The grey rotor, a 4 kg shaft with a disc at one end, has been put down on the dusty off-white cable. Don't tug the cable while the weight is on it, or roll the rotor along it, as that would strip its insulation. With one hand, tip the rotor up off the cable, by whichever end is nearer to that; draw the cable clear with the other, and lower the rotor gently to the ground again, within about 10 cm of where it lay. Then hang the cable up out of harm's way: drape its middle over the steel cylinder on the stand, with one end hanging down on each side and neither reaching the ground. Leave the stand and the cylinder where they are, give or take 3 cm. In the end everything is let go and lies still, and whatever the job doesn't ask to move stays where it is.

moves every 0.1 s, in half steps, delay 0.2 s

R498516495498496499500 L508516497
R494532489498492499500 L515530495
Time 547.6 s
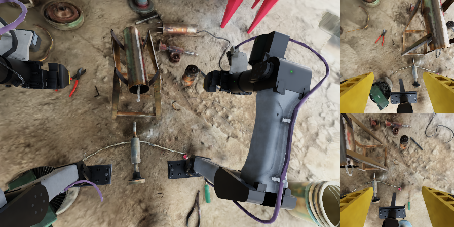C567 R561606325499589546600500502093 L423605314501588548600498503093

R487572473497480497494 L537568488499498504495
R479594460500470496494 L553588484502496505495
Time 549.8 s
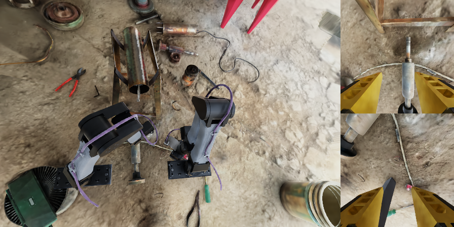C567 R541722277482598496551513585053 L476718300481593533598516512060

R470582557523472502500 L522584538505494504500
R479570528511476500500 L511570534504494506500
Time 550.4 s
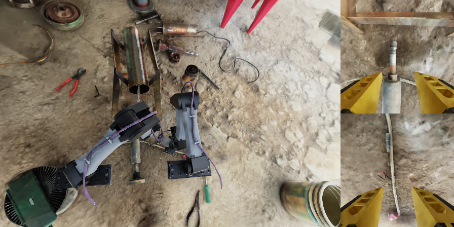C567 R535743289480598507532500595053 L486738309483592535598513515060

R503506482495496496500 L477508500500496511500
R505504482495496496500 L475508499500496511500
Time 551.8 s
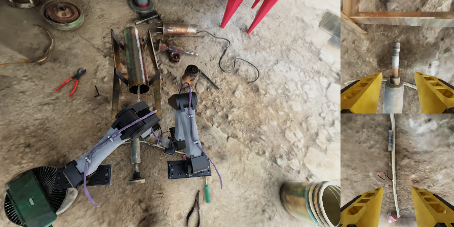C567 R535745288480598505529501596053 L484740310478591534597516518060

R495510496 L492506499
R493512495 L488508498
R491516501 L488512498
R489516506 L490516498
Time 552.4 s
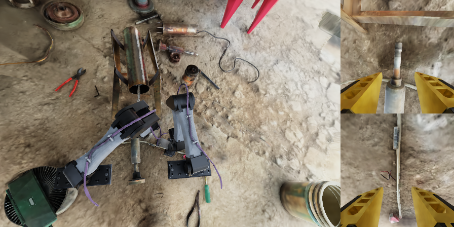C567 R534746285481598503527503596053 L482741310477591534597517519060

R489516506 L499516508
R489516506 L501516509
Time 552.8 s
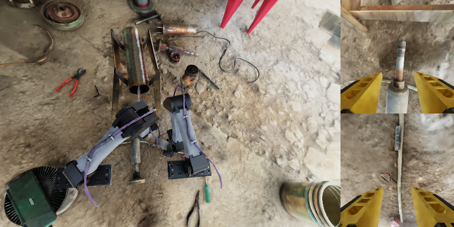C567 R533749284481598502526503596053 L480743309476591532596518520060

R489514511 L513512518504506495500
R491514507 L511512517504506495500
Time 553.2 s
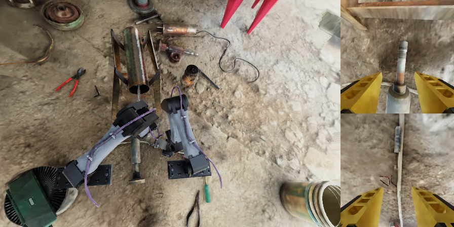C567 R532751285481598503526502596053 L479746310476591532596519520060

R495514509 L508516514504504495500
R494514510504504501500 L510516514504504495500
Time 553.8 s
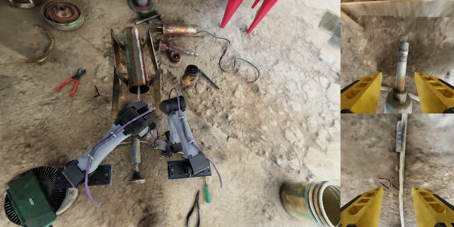C567 R532754284481598502527503596053 L478749311476591532596519520060

R496514509504504501500 L507514515503504497500
R496514509 L507514515503506497500
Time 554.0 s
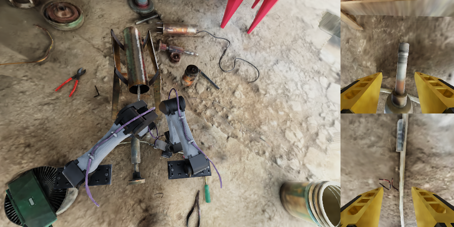C567 R532755284481598502527503596053 L478750312476591532596519520060

R496512511 L508512514504506495500
R496514511 L508508512504506495500
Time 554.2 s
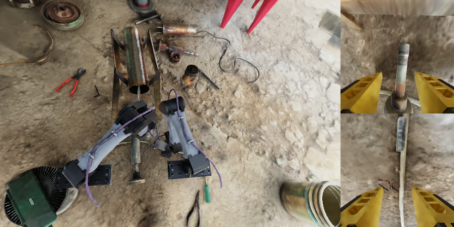C567 R532756284481598502527503596053 L478751312476591532596519520060

R496516511 L509504510504506495500
R496520509 L512502509504504495500
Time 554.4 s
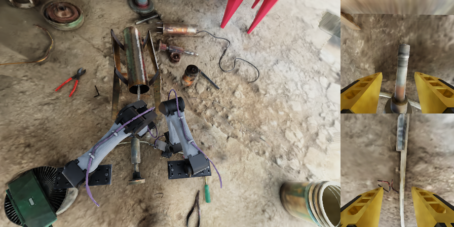C567 R532756284482598502527503596053 L478752313476591532596519520060

R497520507 L512502509503504497500
R500500500500500500500 L500500500500500500500
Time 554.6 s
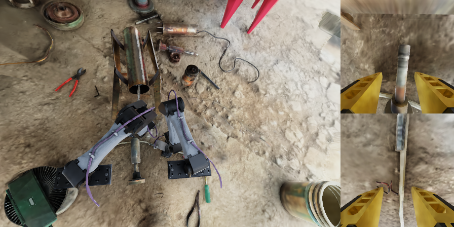C567 R532758284481598503527502596053 L477752313476591533596518520060

R500500500 L500500500
R500498500
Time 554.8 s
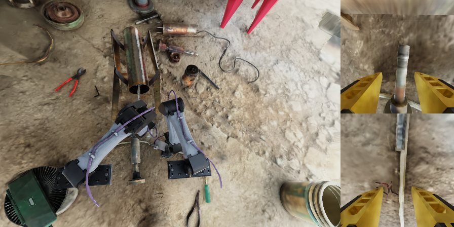C567 R532758284481598503527502596052 L478752313476591533596518520060

hold
R500486500 L502504501499510502500
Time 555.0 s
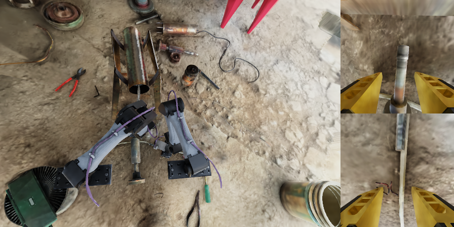C567 R532758284481598503527502596052 L478752313476591533596518520060

R500472500 L505508504496522505500
R530472499502504501500 L505508504497520503500
R561478504504506501500 L507504505499516502500
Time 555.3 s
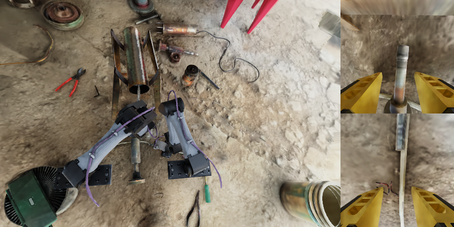C567 R532758284481598503527502596052 L478752313476591533596518519060

R550486515507506505500 L506500507500508500460
R524492511507498505500 L505500504501504498460
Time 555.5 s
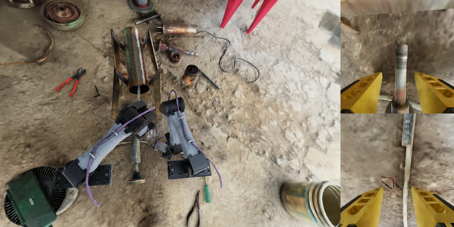C567 R535756281483598501527504596052 L478753313476591533597521513060

R496492500504486506500 L505500504501504498460
R490492494500488504500 L501500503500502500479
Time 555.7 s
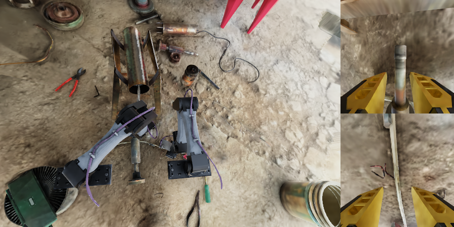C567 R540756283483599504535502594052 L478753313477591533597521511041

R490492492500494506500 L499500502500502500483
R490492492498496506500 L499500502500502500482
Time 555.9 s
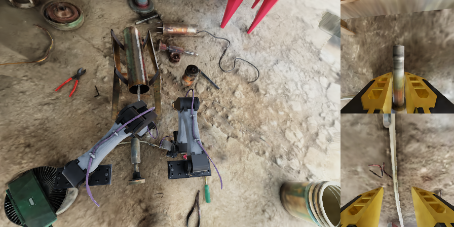C567 R541755284483598506532500595052 L479753314478592534597520511019

R491494495 L499500502502502501482
R492502499500500504493 L505488515506502500490
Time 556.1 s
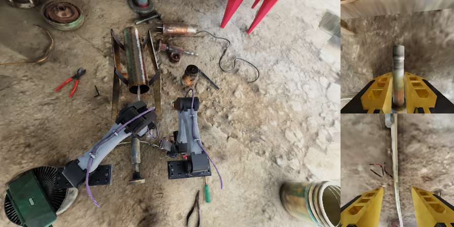C567 R541755284483598505530500595052 L479753314478592534597520511019

R495510502501500503493 L510476530511500500490
R497514501499502502493 L516462542516500498490
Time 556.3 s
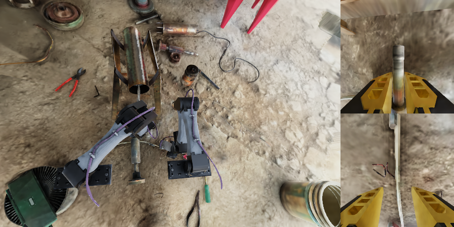C567 R540755283482598505529501596051 L479753314478592534597520511019

R497518501 L521448557522500498490
R498518506 L526436568527500495490
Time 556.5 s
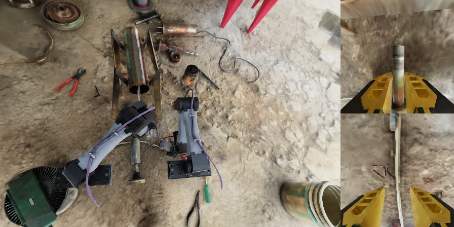C567 R540755283481598505528501596045 L479753314478592534597520511019

R497514507 L528424577532498495490
R499512504 L530414578536498496490
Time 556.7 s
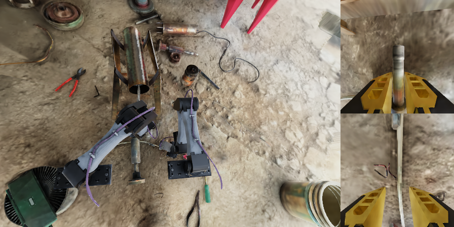C567 R540756283481598504528501596043 L479753314478592534597520511019

R499510504 L529402580540498496490
R499514504 L530394578544498497490
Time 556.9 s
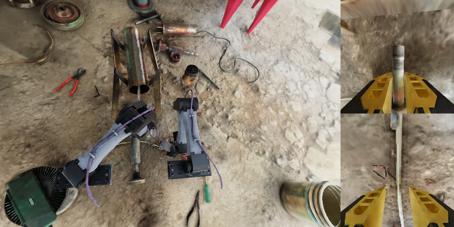C567 R540756283481598504528501596043 L478753314479592534598519511019

R500516506 L534388579548498499490
R499514502 L536386578547498501490
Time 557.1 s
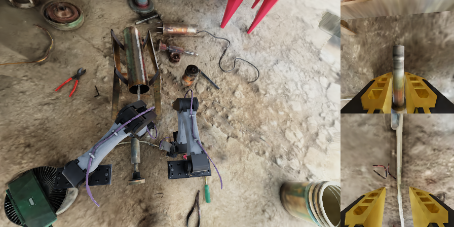C567 R540756283481598504528501596043 L478753314479592534598518511019

R500510500 L537384576549498501490
R501508498 L540384575549500501490
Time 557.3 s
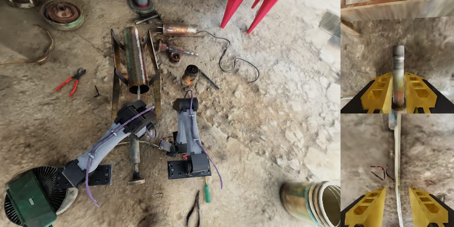C567 R540757284481598505528501596043 L477751313479591536598518513019

R500506500 L540384573549500501490
R500506500500502500460 L540394573545500500490
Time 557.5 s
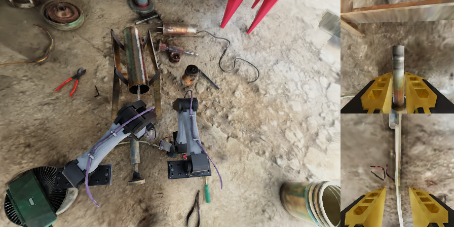C567 R540757283481598505528501596043 L477749313478590538597518514019

R500506500500502500460 L539402573543500499490
R500506500500502500481 L536414569539500500490
